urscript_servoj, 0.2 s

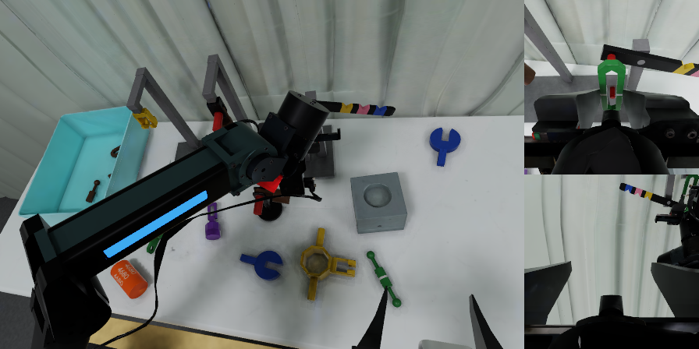R joints 1 1 3 -2 1 0, 249 -247 264, 100 3 -6, -3 100 0, 85. L joints -39 138 123 -37 -35 147, 539 -29 190, 73 15 -66, 16 -99 -4, 28. Camera 165 -189 705, 45 32 -84, 20 -95 -26
servoj([0.0093, 0.0166, 0.0472, -0.0343, 0.0171, 0.0054]) # right
rq_move(0) # right
servoj([-0.6869, 2.4157, 2.1414, -0.6412, -0.6138, 2.5572]) # left
rq_move(170) # left

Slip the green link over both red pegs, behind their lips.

servoj([-0.6770, 2.4437, 2.1941, -0.6576, -0.6086, 2.5662]) # left
rq_move(255) # left
